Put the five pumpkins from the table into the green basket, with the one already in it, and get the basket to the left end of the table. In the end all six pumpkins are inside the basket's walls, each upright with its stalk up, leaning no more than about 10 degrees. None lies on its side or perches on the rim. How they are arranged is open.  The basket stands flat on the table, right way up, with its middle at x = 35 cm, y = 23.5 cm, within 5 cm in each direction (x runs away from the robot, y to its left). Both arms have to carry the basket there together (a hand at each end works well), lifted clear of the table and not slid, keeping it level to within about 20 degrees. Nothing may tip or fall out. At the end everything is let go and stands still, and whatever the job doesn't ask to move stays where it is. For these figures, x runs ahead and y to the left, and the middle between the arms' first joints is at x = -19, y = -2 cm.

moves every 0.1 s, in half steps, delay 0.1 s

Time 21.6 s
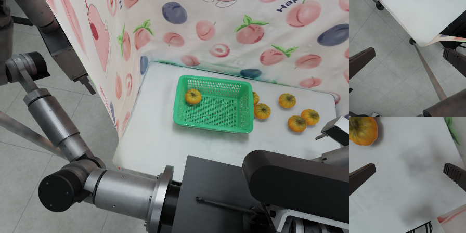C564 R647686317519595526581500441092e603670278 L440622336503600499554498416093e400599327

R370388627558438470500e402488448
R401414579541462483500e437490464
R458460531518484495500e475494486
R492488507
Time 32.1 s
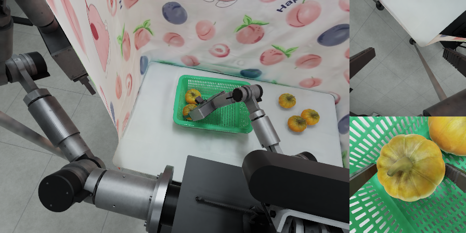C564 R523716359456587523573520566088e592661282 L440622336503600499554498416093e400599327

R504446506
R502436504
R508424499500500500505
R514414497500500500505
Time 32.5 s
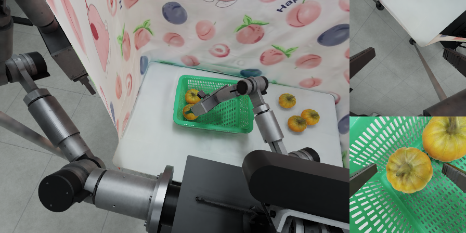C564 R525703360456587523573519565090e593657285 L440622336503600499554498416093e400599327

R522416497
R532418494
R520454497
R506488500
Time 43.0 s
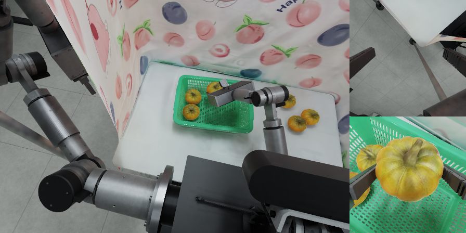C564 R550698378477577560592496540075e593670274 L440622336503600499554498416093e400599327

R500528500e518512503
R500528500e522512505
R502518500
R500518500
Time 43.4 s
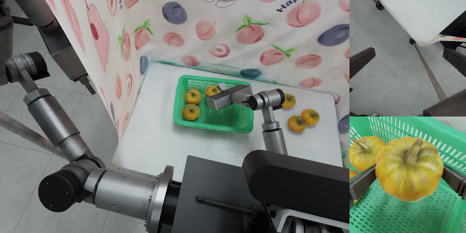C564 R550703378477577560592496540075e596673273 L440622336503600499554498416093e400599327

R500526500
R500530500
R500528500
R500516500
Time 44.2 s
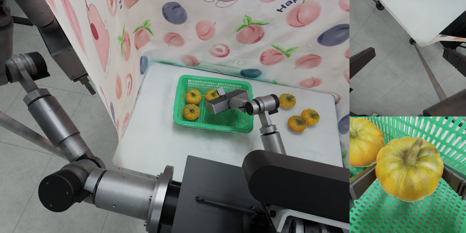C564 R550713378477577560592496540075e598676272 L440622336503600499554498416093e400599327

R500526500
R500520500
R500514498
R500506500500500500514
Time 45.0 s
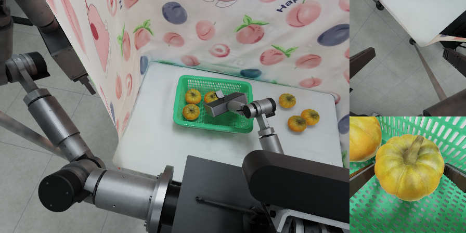C564 R549717378477576560592496540087e599677271 L440622336503600499554498416093e400599327

hold
R500480498
R498462498
R498446500
R498436500
R506422500500500500505
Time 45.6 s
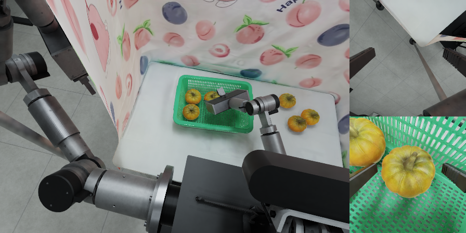C564 R550708377478577560592496540087e599674274 L440622336503600499554498416093e400599327

R512412499500500500505e506472534
R524412496e514476533
R534416494
R522454497
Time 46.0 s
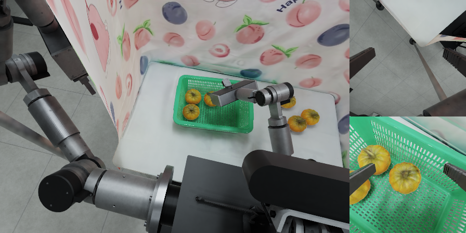C564 R554690376477577560592496540092e599670279 L440622336503600499554498416093e400599327

R504486500
hold
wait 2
R514498503500504500500e500500500
R555492510498516502500e500498500
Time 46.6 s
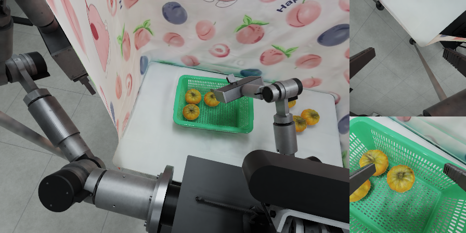C564 R555687377478576560592496539092e600669280 L440622336503600499554498416093e400599327

R609486517494532504500e502498500
R659490511490546505500e504498502
R694500495486556507500e504500500
R722518469481566509500e506500500
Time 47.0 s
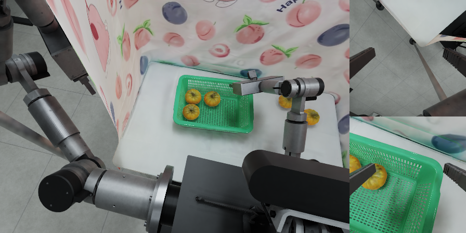C564 R587685379494580560600501508092e601669280 L440622336503600499554498416093e400599327

R724540437475570512500e508502499
R706554408471570514500e510502499
R681562386469568516500e508502499
R640562382471558514500e508502499
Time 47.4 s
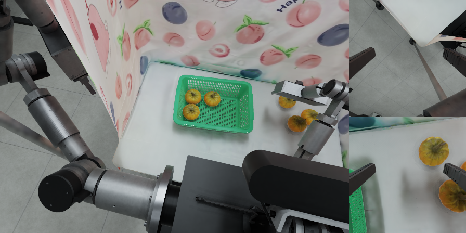C564 R632696360512591539590507457092e602669280 L440622336503600499554498416093e400599327

R595550399477544512500e506504498
R552530436486526507500e504502500
R518510477494510502500e502500500
R502502496
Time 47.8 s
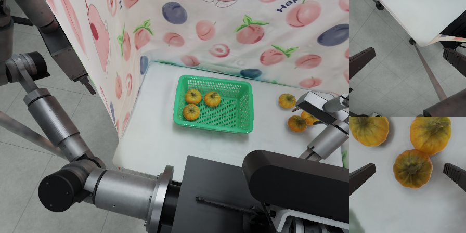C564 R646703346514596526578505438092e603669280 L440622336503600499554498416093e400599327

hold
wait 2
R502512498
R502524498
R502528498
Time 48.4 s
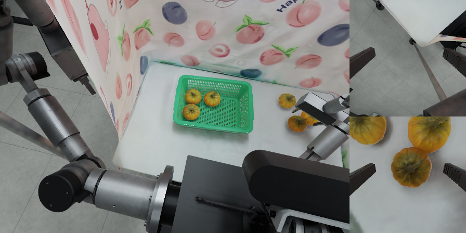C564 R646705346514596525578505437092e603670279 L440622336503600499554498416093e400599327

R504528498
R502528498
R500528498
R500526500
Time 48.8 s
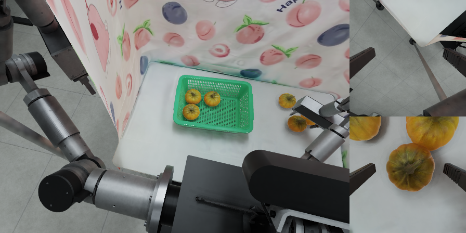C564 R646711345514596525578505438092e603673276 L440622336503600499554498416093e400599327

R500528500
R498528500
R498518500
R500514500
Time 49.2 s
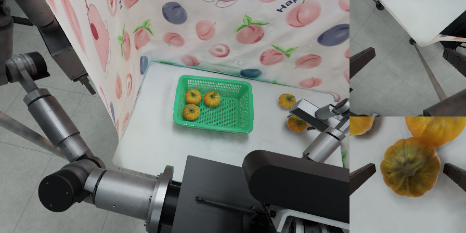C564 R645716345514596525578505438092e602674274 L440622336503600499554498416093e400599327

R500516500
R500514500
R500510500
R500504500500500500468
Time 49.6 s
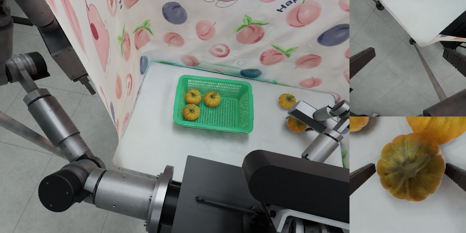C564 R645718345514596525578505438092e602675273 L440622336503600499554498416093e400599327

R500500500500500500468
R500500500500500500478
R500500500500500500485
R500500500500500500485
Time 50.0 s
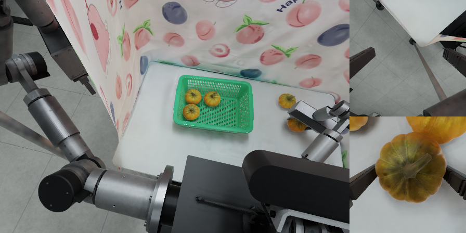C564 R645719345514596525578505438077e602675274 L440622336503600499554498416093e400599327

R500500500500500500485
R500480500
R500462500
R500438502
R500422502
R490410503
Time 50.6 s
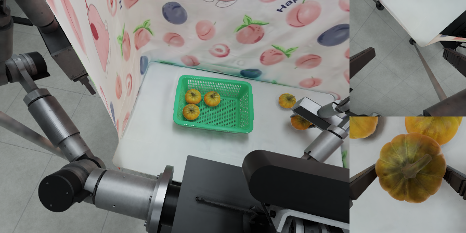C564 R646707345514596525578505437077e603671278 L440622336503600499554498416093e400599327

R478406503
R468416506
R462428507
R476462504e503486514
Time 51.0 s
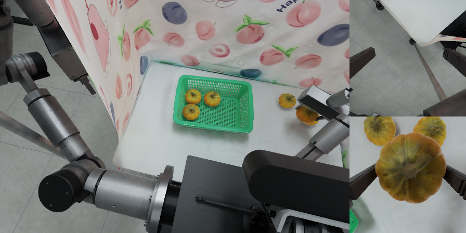C564 R640690346514596525578505437077e603664284 L440622336503600499554498416093e400599327

R494488500e510502503
hold
hold
hold
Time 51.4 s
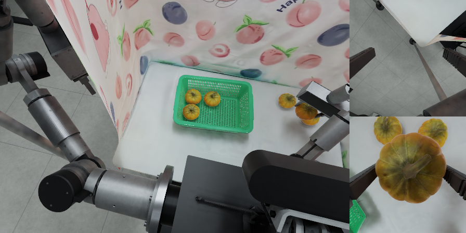C564 R639688346514596525578505438077e603662286 L440622336503600499554498416093e400599327

R489498511502494500490e498498500
R454494535504478498490e494494500
R408488564506456496490e488490503
R363486579506438496490e482482505
R325488578506428496490e478478505
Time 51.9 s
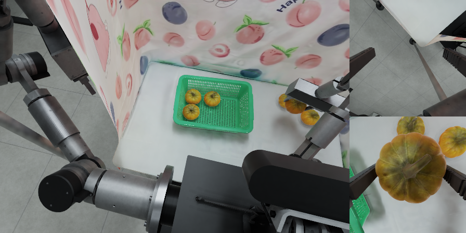C564 R621687358508595531593505463077e600661286 L440622336503600499554498416093e400599327

R294494562506420496490e474478504
R284506535502420496490e474478502
R284520507498424498490e474478502
R302530479496430500490e476480500
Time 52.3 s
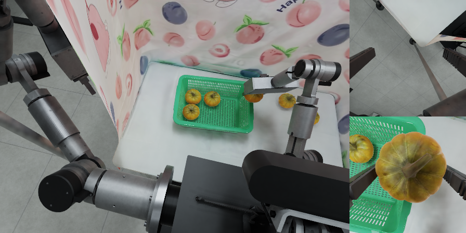C564 R576688366490594532598503521076e596656287 L440622336503600499554498416093e400599327

R335536461494442500490e478484499
R365538455492454499490e482484499
R405532460492466499490e486486501
R448520475494480500490e492492501
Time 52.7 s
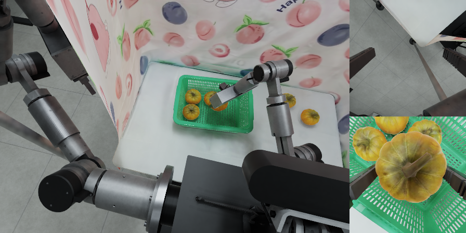C564 R545696357480596521583506555076e592653287 L440622336503600499554498416093e400599327

R481506491498494500490e498498500
hold
hold
hold
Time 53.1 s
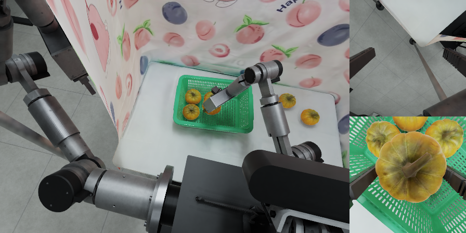C564 R543697356480596520582506557076e591652286 L440622336503600499554498416093e400599327

hold
R500512502
R502524502
R502528502
R502530502
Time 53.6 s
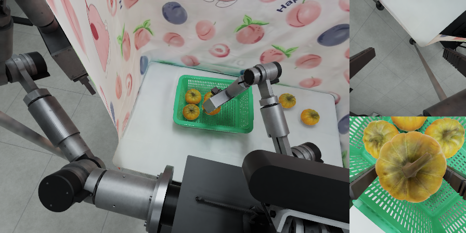C564 R544700357479596520582506556076e591654286 L440622336503600499554498416093e400599327

R500530504500498500490
R500520502
R502518500
R500524500
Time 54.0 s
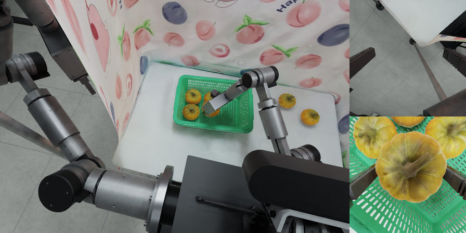C564 R544705357479596520582506557076e592656285 L440622336503600499554498416093e400599327

R500530500
R500528500
R500528500
R500528500
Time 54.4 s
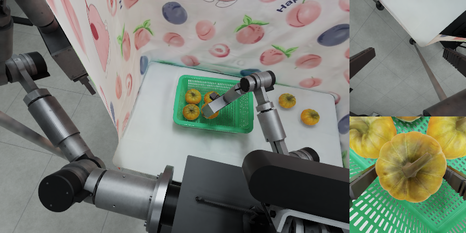C564 R544711357479596520582506557076e592658284 L440622336503600499554498416093e400599327

R500526500
R500524500
R502524500
R502520498
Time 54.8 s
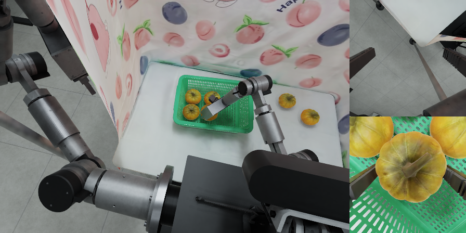C564 R544716358479596520582506557076e592660283 L440622336503600499554498416093e400599327

R500514498
R500506500500500500514
R500502500500500500512
R500502500500500500506
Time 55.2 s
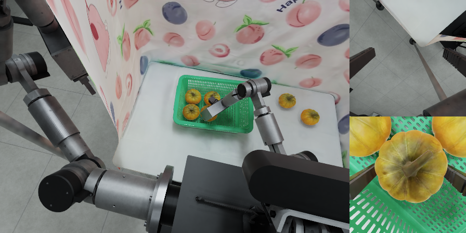C564 R544718357479596520582506557088e592661282 L440622336503600499554498416093e400599327

hold
hold
hold
R502482500
R502464502
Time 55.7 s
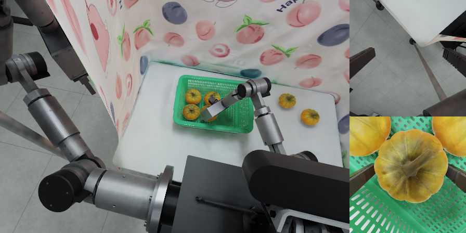C564 R544717357479596520582506557088e593660283 L440622336503600499554498416093e400599327

R500446502e507480518
R500434500e505476520
R506422500500500500505
R512412499500500500505
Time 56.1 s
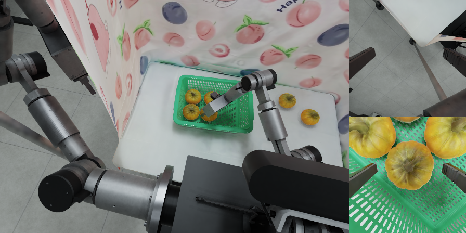C564 R545704358479596520582506557090e593656286 L440622336503600499554498416093e400599327

R524412496
R534418494
R520454497
R506488500
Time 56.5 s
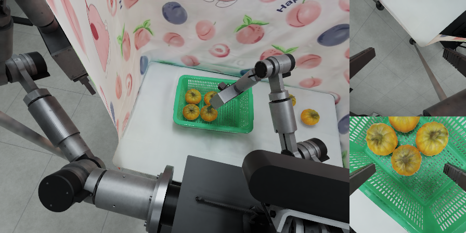C564 R550688357479596521582506557092e594651289 L440622336503600499554498416093e400599327

hold
hold
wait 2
R505496508502500502500e502500500
R520488529506502506500e504502500
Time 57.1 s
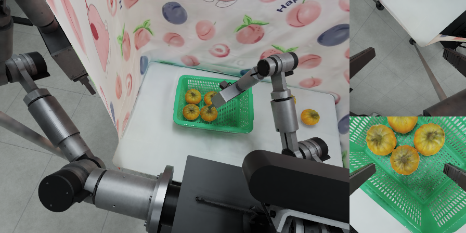C564 R550688357479595521582506558092e595651290 L440622336503600499554498416093e400599327

R548478557513504509500e510506501
R583476579519508509500e516510501
R620482586520514507500e518514501
R660494587520520505500e522516501
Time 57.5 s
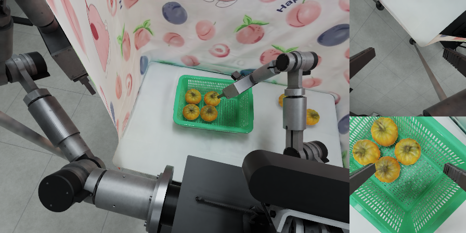C564 R566683372474591534584504554092e598652290 L440622336503600499554498416093e400599327

R695514573516524499500e524516500
R718538547510528493500e526518498
R724558517503530492500e526520498
R712572488497528490500e524520496
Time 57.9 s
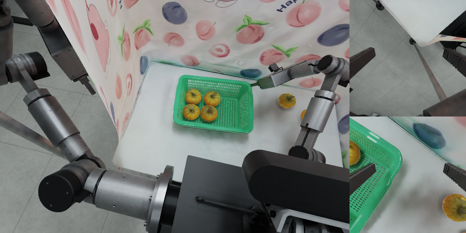C564 R611690383485588546593496537092e603655290 L440622336503600499554498416093e400599327

R682574466493522488500e520516497
R636562459491516489500e516514497
R580540471494510494500e510508497
R529514488e502504498
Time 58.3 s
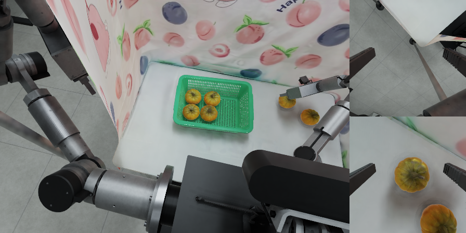C564 R641703376497591542596491525092e607658290 L440622336503600499554498416093e400599327

R506502498
hold
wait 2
R500512502
R498524502
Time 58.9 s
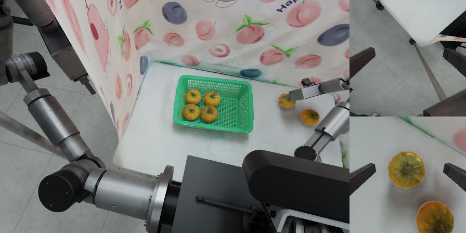C564 R641704376498590542596491525092e607659289 L440622336503600499554498416093e400599327

R498528502
R500528502
R500528502
R500528500e509522489
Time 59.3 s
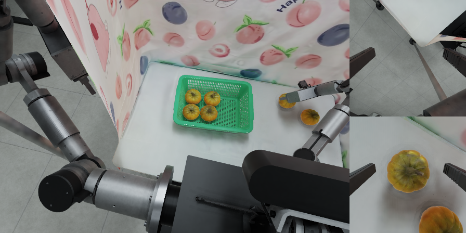C564 R641709377497590542596491526092e607661288 L440622336503600499554498416093e400599327

R500528500e511522489
R502526500
R502528500
R502518500
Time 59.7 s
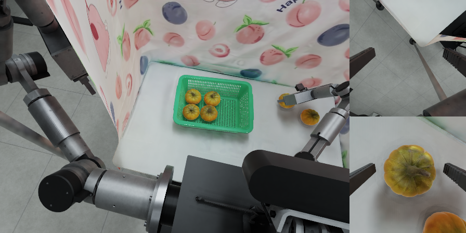C564 R641715377497591542596491526092e609664286 L440622336503600499554498416093e400599327

R502514500
R502516500
R502514500
R500510500
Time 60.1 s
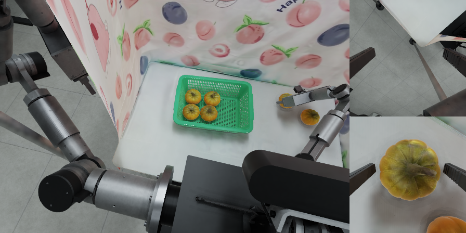C564 R641718377497591542596491525092e609665286 L440622336503600499554498416093e400599327

R500504500500500500468
R500502500500500500468
R500500500500500500478
R500500500500500500488
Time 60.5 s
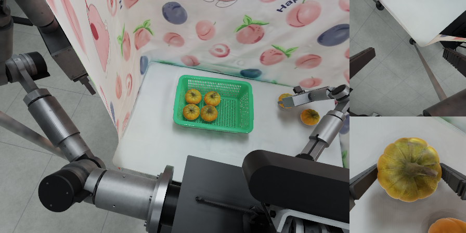C564 R641718377497591542596491526073e609665286 L440622336503600499554498416093e400599327

R500500500500500500488
R502500500500502500488
R500482500
R500460500
R500436500
R500424500e509480517
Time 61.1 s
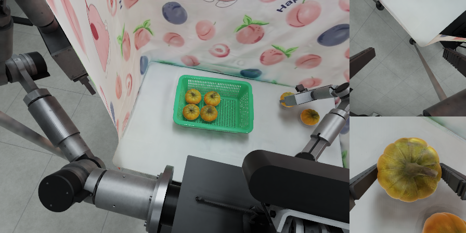C564 R642711377498591542596491525073e609663287 L440622336503600499554498416093e400599327

R490412501e507476520
R480408499
R470416498
R462428499
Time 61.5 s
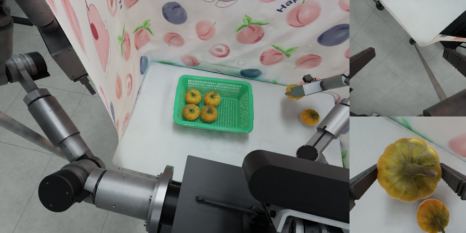C564 R638693376498591542596491525073e609657291 L440622336503600499554498416093e400599327

R478462499
R494488500
hold
hold
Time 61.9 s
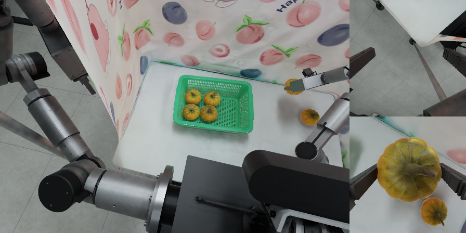C564 R634688377498590543596490525073e607654292 L440622336503600499554498416093e400599327

hold
R480498505502492500490e498500498
R429496517502470500490e494500498
R365494523502444498490e490498499
R317498514502426498490e486498497
R295506494502416498490e484498497
